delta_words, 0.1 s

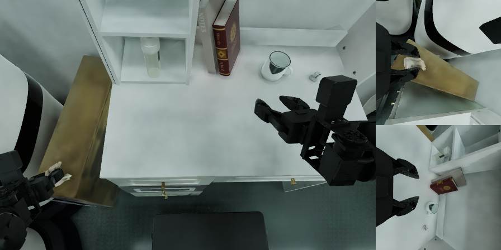R 254 490 296, -13 57 81, 99 -1 17, 61. L -407 745 140, -19 83 53, 94 0 33, 31. Camera 719, 6 91 40, 100 -6 0

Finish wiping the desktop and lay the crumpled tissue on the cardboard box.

R right 0 open 1 L down 3 near 3 tipaway 0 close 19
